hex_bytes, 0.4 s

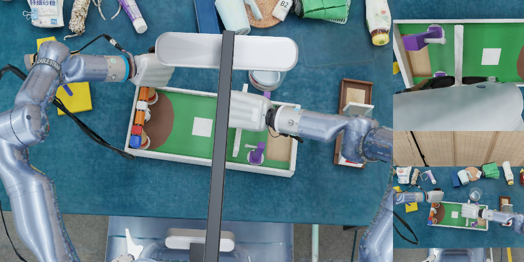R 105 1100 352, 1 100 9, -99 0 15, 9, tips -4 99 109, -22 106 140, -25 79 89, -39 79 74, -58 82 68. L -116 1112 508, -23 81 54, 93 35 -14, 28, tips 3 95 121, 24 118 144, 24 77 86, 39 75 74, 56 75 66. Camera 1244, 0 96 28, 100 0 0

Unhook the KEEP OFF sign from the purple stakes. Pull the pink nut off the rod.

8028027E6800800800FFF8008008008008008008008008008008008008008008008048187F37F87FF7F9FFF800800800800800800800800800800800800800800800
